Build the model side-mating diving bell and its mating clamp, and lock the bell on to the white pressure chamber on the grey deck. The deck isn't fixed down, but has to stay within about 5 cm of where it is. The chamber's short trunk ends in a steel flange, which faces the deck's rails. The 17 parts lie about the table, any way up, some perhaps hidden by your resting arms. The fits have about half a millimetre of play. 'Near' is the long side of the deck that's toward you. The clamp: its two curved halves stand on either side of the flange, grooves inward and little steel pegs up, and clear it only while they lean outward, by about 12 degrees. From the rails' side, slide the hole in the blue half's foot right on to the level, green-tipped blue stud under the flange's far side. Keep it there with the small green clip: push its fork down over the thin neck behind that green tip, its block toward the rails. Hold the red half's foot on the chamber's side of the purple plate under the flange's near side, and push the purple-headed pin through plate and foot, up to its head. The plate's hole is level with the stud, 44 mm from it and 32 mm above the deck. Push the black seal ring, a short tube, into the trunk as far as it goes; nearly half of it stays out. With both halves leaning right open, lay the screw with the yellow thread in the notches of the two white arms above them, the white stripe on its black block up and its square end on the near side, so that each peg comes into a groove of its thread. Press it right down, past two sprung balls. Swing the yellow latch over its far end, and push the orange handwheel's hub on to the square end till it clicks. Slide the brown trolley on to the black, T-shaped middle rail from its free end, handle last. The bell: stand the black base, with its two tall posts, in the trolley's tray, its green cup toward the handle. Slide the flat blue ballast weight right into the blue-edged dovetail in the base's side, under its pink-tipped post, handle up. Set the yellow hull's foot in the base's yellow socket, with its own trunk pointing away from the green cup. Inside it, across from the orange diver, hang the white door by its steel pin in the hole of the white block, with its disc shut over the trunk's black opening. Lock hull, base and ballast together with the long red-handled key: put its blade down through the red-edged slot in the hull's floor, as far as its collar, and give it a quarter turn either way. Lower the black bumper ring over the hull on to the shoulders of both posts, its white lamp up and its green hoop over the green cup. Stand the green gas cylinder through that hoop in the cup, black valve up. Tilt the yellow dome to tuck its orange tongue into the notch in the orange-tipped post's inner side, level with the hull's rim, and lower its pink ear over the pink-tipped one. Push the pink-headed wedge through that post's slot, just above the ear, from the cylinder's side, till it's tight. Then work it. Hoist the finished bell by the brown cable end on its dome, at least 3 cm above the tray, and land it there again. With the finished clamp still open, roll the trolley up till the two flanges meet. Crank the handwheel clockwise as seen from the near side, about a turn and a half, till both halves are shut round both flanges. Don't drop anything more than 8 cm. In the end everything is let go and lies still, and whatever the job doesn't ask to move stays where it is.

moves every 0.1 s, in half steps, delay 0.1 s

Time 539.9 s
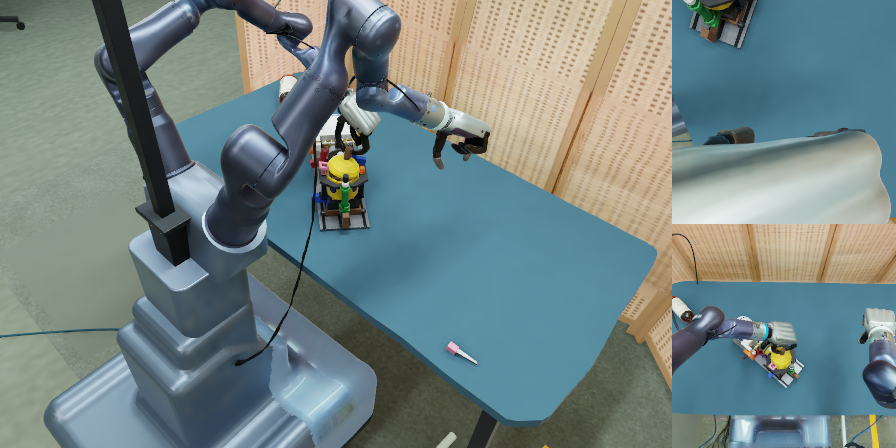C544 R568677487492598516588499547056e514579434 L512701528470591471590518461018e443606536

hold
hold
hold
hold
hold
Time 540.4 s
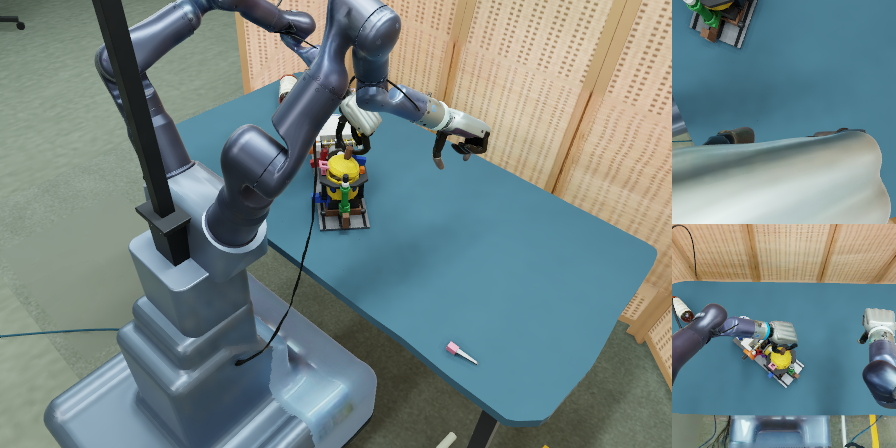C544 R568677487492598516588499547056e514579434 L512701528468591472590519460018e444606535

L498500500
hold
hold
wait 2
L498500502498502502490
hold
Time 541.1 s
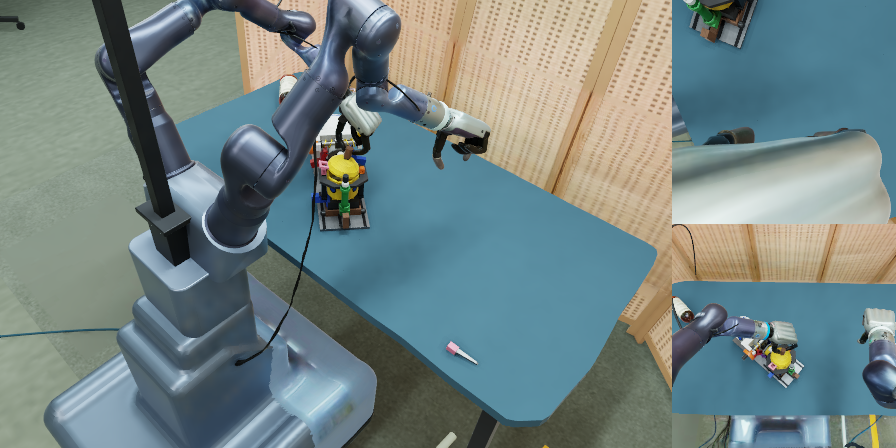C544 R568677487492598516588499547056e514579434 L512701528468590472589519460018e444607535

hold
hold
hold
hold
L498502500501502496490
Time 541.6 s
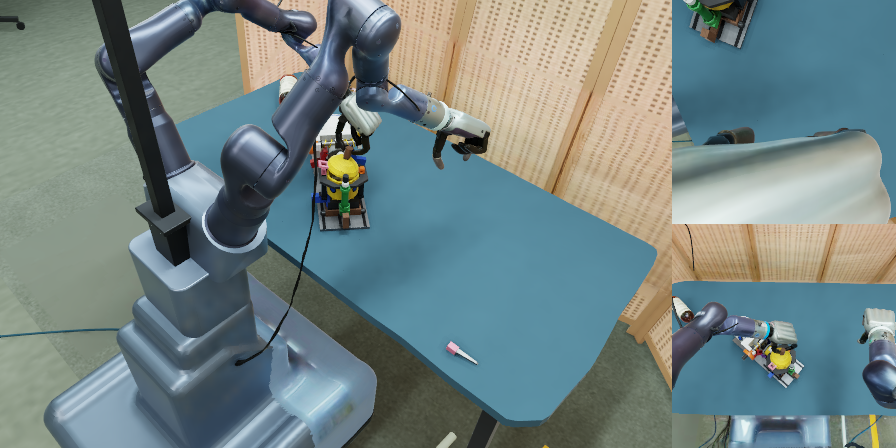C544 R568677487492598516588499547056e514579434 L512701528467590472589520459018e444607535

L496502501501502494490
L498500498499500496490
L498500500501500494490
L498500500501500494490
L498500500501500494490
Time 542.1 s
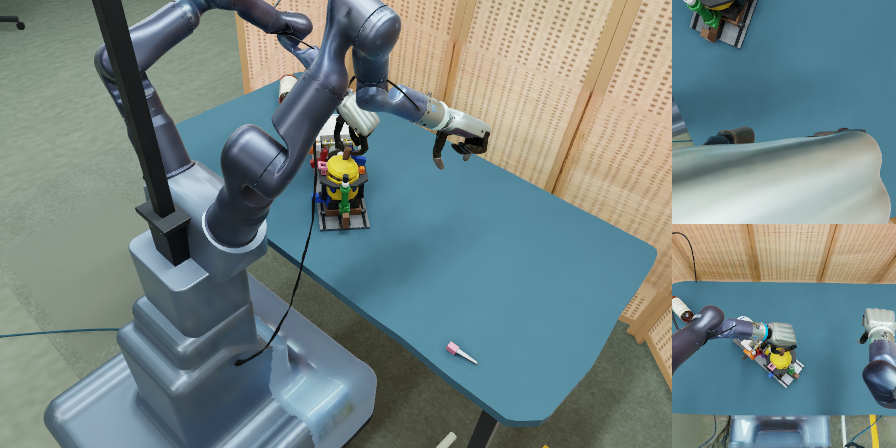C544 R568677487492598516588499547056e514579434 L511702528471592473589516458018e442606537

L500502500501500494490
L498502500
L498502500501500494490
L498502500502500491490
L496502501501500492490
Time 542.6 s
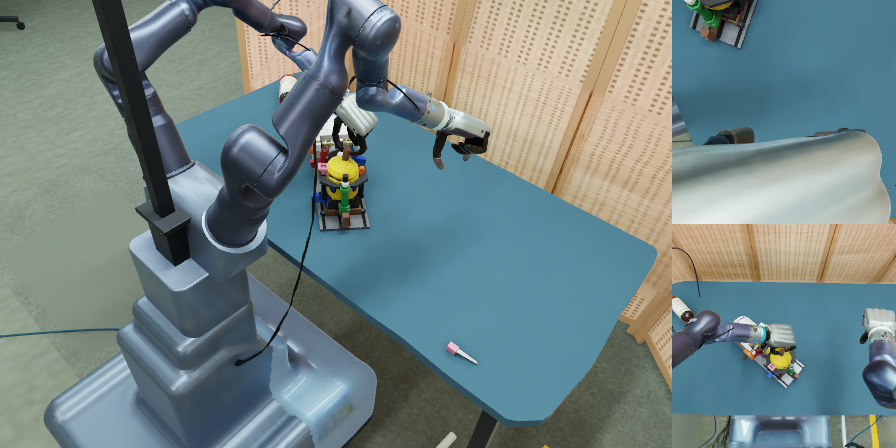C544 R568677487492598516588499547056e514579434 L511702528475593474590512458018e440606539

L496502501500500490490
L496504501502498489490
L496502501502498489490
L496502501500500490490
L496502501501500492490
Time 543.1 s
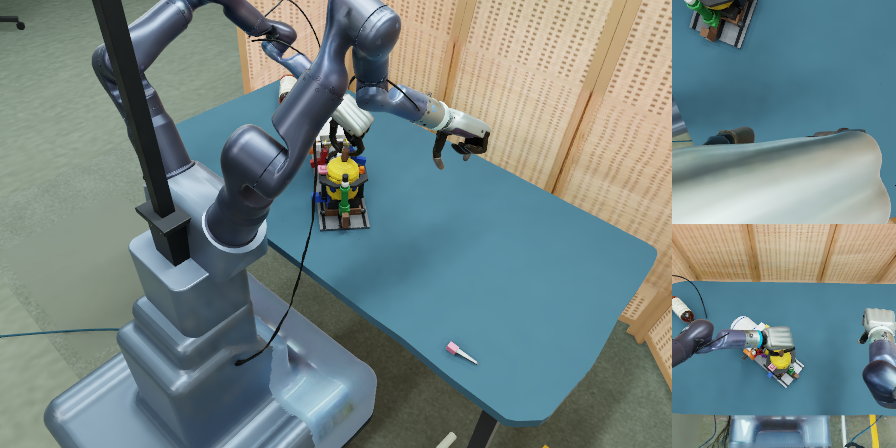C544 R568677487492598516588499547056e514579434 L510703528483595475591505458018e435606543

L496504501502498489490
L494504501501498486490
L496506501501498492490
L498506500
L500506500
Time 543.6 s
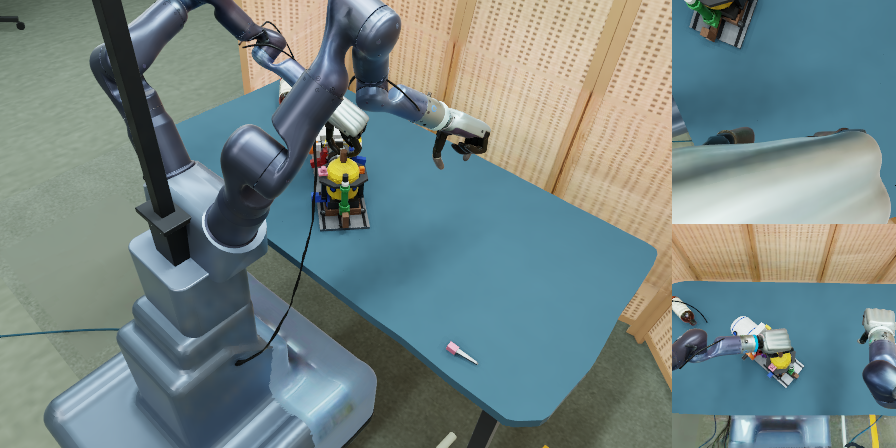C544 R568677487492598516588499547056e514579434 L509704528491596475591497459018e430609547

L500500500
hold
hold
hold
R505514483496496499471
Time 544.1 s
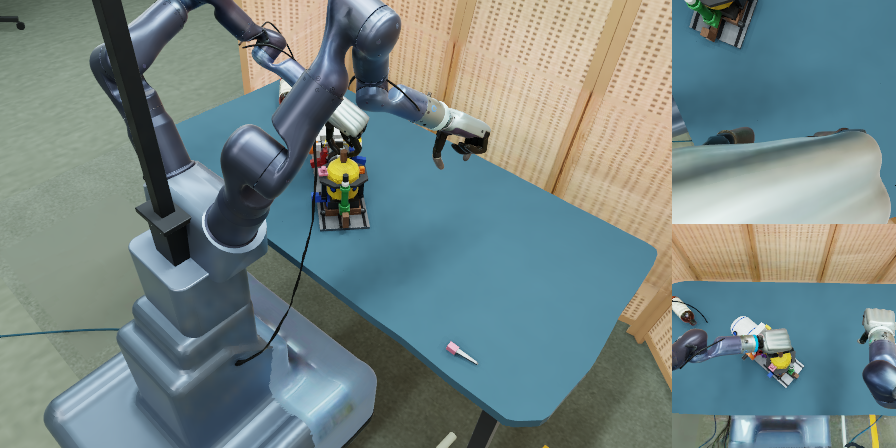C544 R568677487492598516588499547056e514579434 L509704528491596475591497459018e430609547

R508530468494494499471
R513544451491494498490
R516546446489492496500
R513542451489492496500
R511542451491492498500
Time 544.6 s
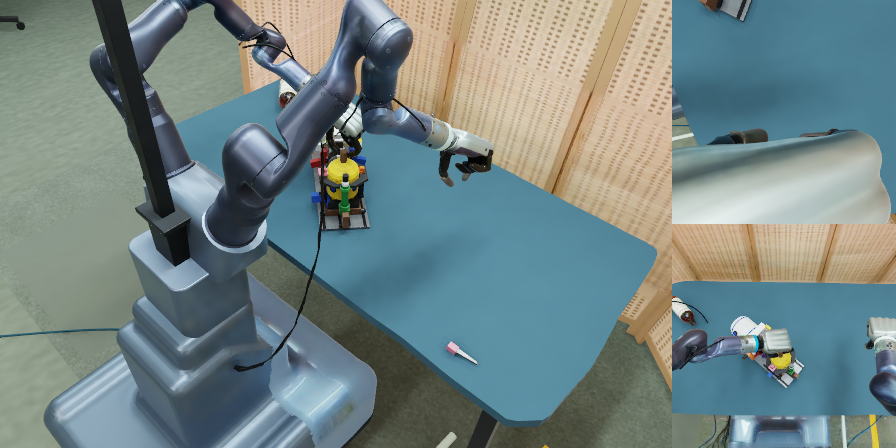C544 R571685479493599510586501552030e519583432 L509704528491597476591498459018e430609547

R510546445491492498500
R509546441491492498500
R507544442493492495500
R505544440493492495500
R504544442493492497500
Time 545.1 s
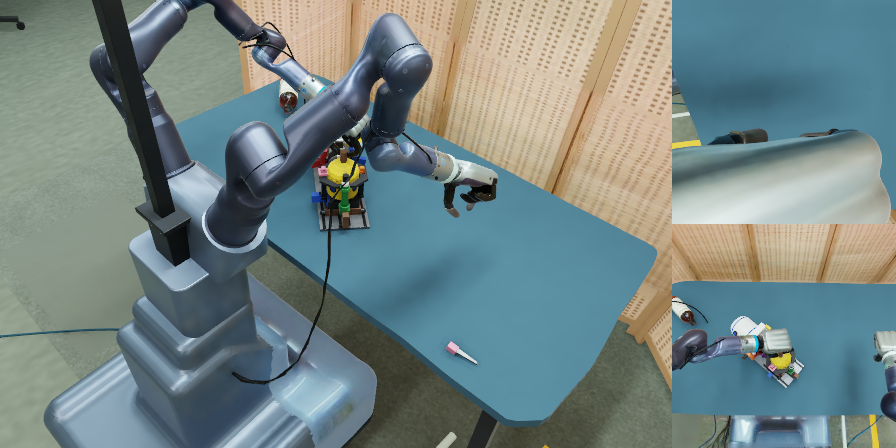C544 R573697464496600503581501558030e527591427 L509704528491597476591498459018e430609547

R504542442495490497500
R501544439495490497500
R499542439495492497500
R495540440497492496500
R495540438498490498500
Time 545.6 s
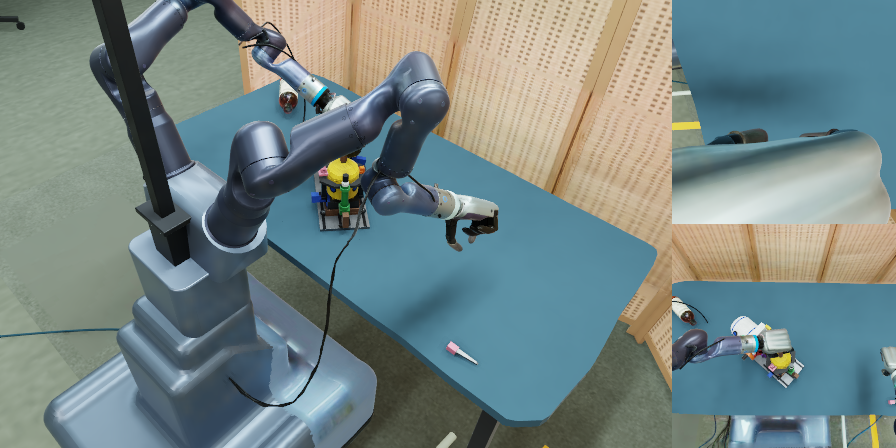C544 R573707450499600500576501565030e534602420 L509704528491597476591498459018e430609547

R497540440498490498500
R497540440499488496500
R493542438500488498500
R491540439498488500500
R489538441500486500500
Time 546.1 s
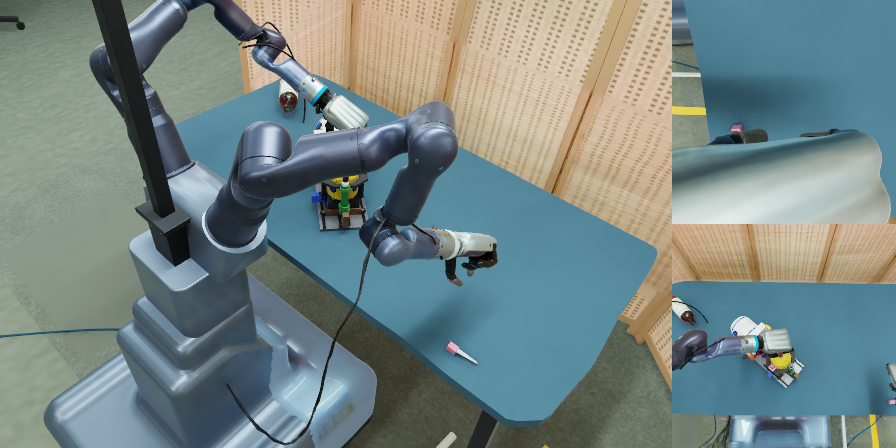C544 R572717434501600499569500572030e537613409 L509704528491597476591498459018e430609547

R487540439500484500500
R485540440500484500500
R483540442502482500500e492546447
R483538444502482502500e489544449
R482536448500484502500
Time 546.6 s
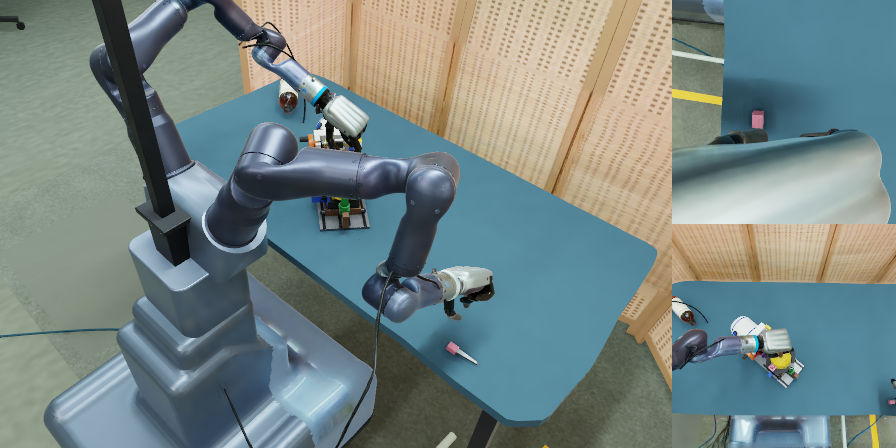C544 R570726421501600501559498581030e537623399 L509704528491597476591498459018e430609547

R488522470500490500500
R490524481500494502500
R495526487
R493526485500496502500
R494522489
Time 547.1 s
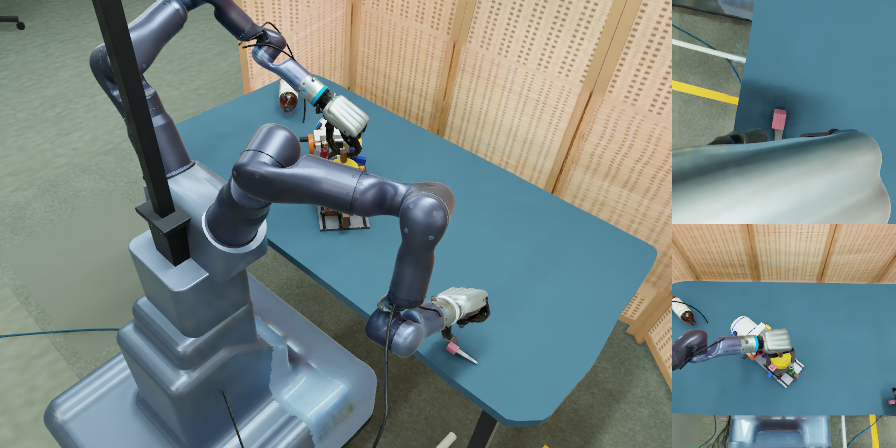C544 R568733414500600502552499585030e535631393 L509704528491597476591498459018e430609547

R499514492
R497512496
R500512498
R498516498
R500516498
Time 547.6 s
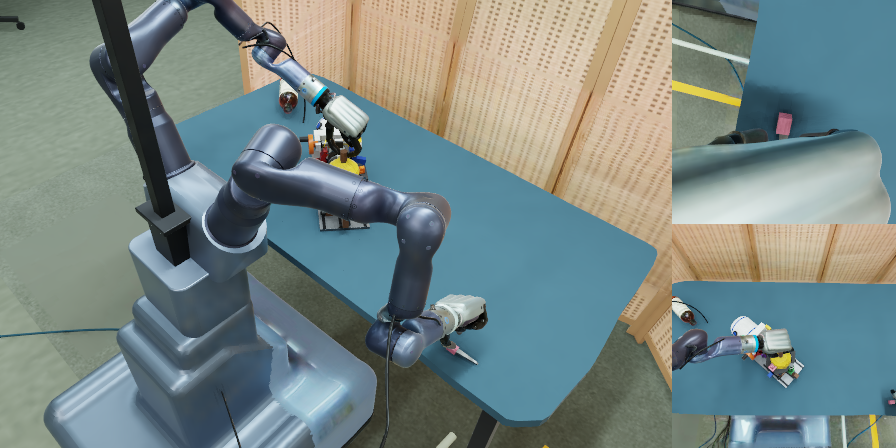C544 R568736414500600502551499586030e535635392 L509704528491597476591498459018e430609547

R500516500
R500508500
hold
hold
hold
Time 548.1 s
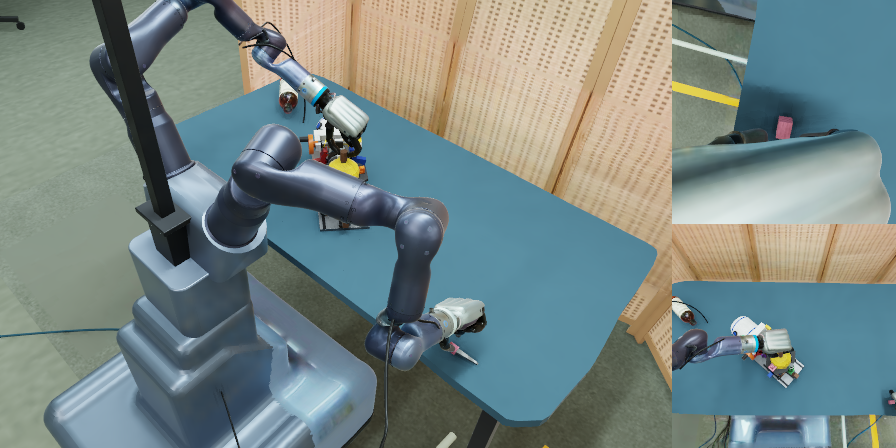C544 R568739414500600502552499586030e534637392 L509704528491597476591498459018e430609547

R500506498500498500500
R500512498
R498516498
R498516498500498500500
R498512500
R498512500
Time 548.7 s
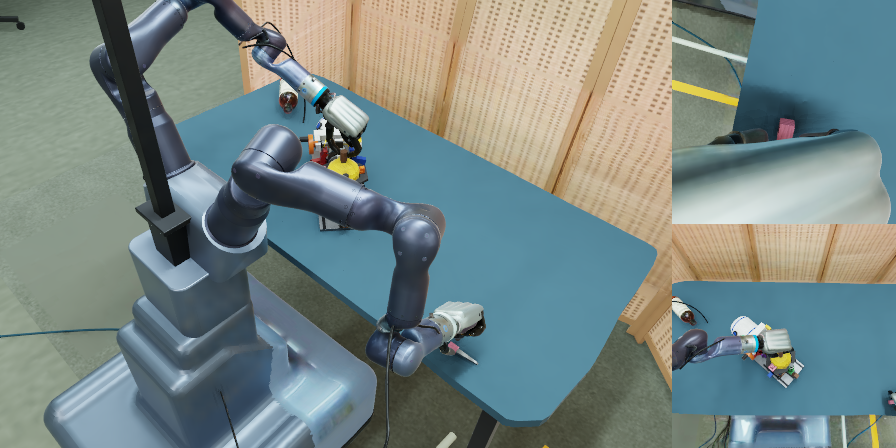C544 R567742413500600502550498586030e533640392 L509704528491597476591498459018e430609547

R500514500
R500510500
R498508500
R500508500
R500508500
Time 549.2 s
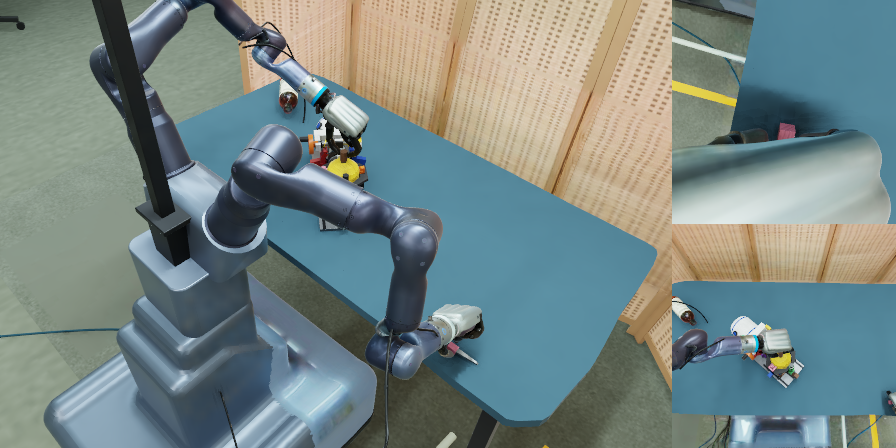C544 R567744413500600502550498587030e533642392 L509704528491597476591498459018e430609547

R500508500
R500506500
R500506498
R500506500
R500506500
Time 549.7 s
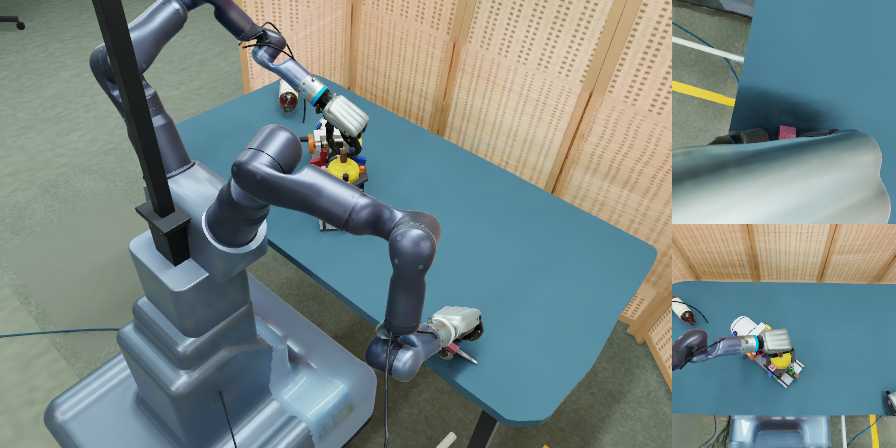C544 R567746413500600502550498587030e532644392 L509704528491597476591498459018e430609547

hold
R500500500
hold
R500498500
hold
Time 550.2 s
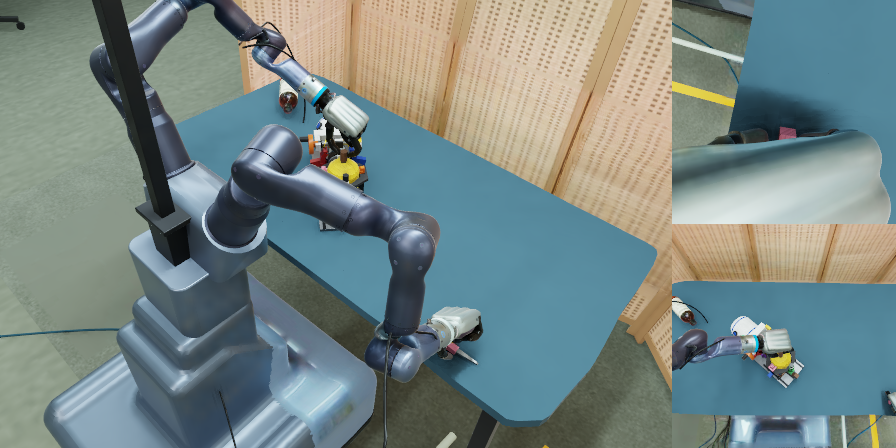C544 R567746413500600502550498587030e532644391 L509704528491597476591498459018e430609547

hold
R500498500500500500471
R500498502500500500471
R500498502500500500491
R502500500500500500490
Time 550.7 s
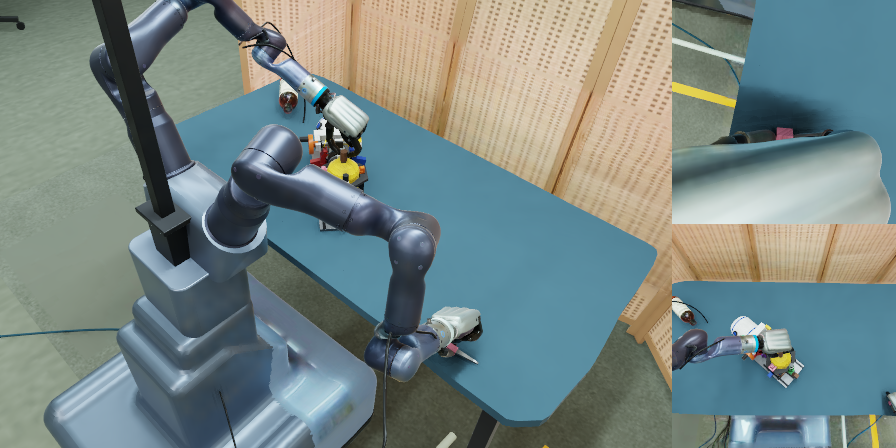C544 R567746413500600502550499586014e532644392 L509704528491597476591498459018e430609547

R502500500500500500490
hold
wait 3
R498476502
R496452503500498498490
R489458528490490492490
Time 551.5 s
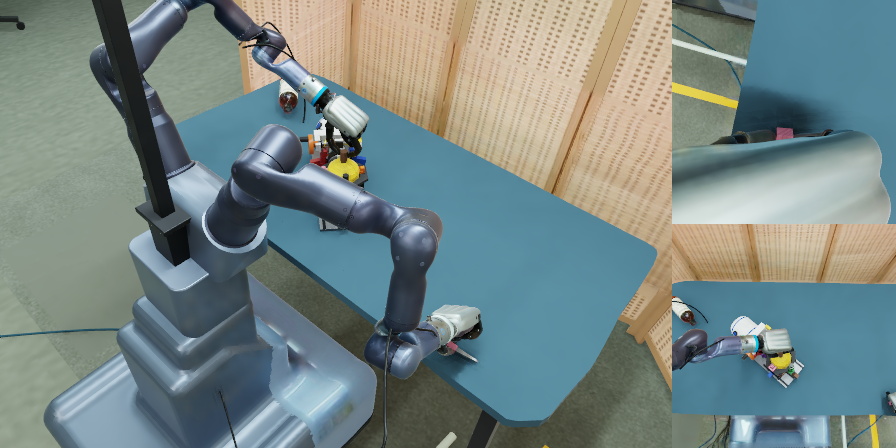C544 R567741414500600501550499587014e534641393 L509704528491597476591498459018e430609547

R478478555483484487490
R477490553488488490490
R481494550488488488490
R474494558481484487490
R474496558486486490490
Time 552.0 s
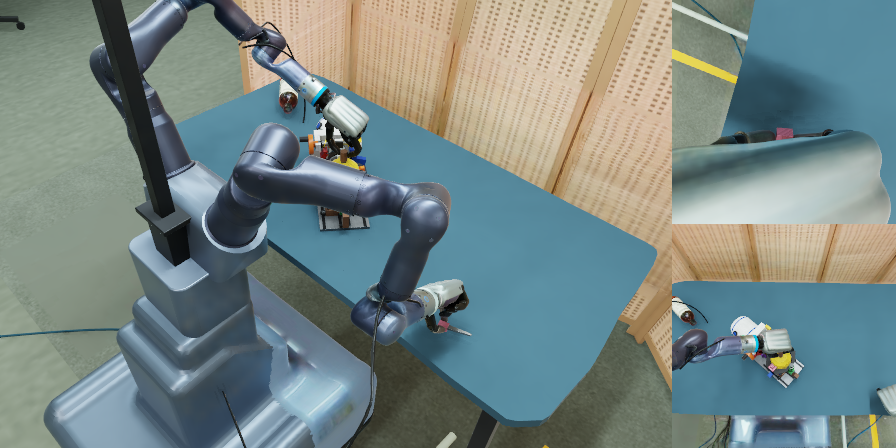C544 R561738427514598486537508592014e537635400 L509704528491597476591498459018e430609547

R476498555486488490490
R470498558481486487490
R471498554488486490490
R473498552486486490490
R470496556477482488490
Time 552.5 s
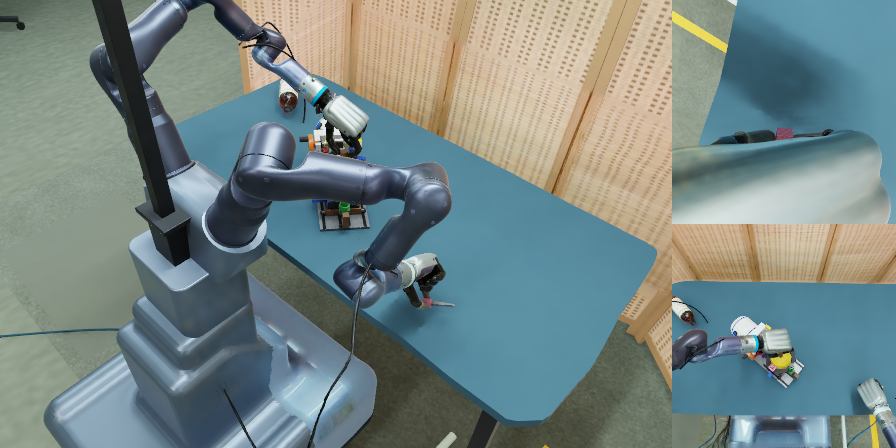C544 R555737439527593474526519595014e539636413 L509704528491597476591498459018e430609547

R472496548487488494490
R473494542484488493490
R468492547475482486490
R456490561475478488490
R460488550473478489490
